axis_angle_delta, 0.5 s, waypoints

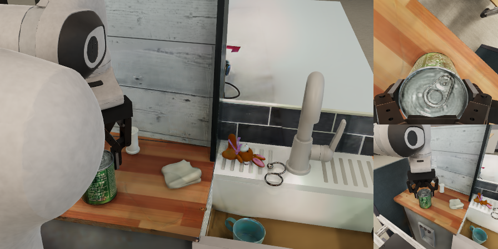R 321 41 202, -2 1 -100, -66 75 2, 62. Camera -181 -221 639, 83 16 -54, 20 -98 0

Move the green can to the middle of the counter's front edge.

position: -0.1 -0.1 -0.5; rotation: -0.33 -0.51 -0.80 1.8; gripper: 2.2
